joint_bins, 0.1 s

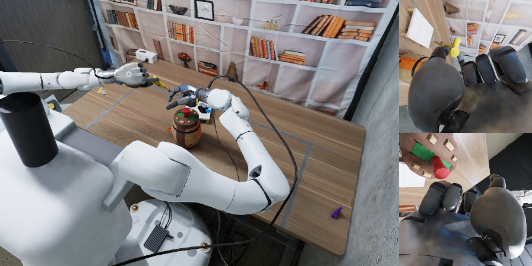R joints -21 -56 -45 -118 16 -4 36, 440 43 257, -43 56 -71, -88 -45 18, 47, tips -66 -135 233, -63 -194 232, -28 -136 138, -7 -141 132, 7 -152 120. L joints 72 88 5 -121 72 3 37, 511 168 288, 85 -15 -50, 26 -70 66, 19, tips -62 152 219, -63 183 219, -32 148 125, -15 158 120, 5 162 111. Camera -231 -439 965, 60 31 -73, 46 -89 0

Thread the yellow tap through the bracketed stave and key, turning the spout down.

128 130 124 118 119 117 123 135 128 128 128 128 128 128 128 128 128 128 128 128 128 128 128 138 116 112 127 129 116 120 0 128 128 128 128 128 128 128 128 128 128 128 128 128 128 128
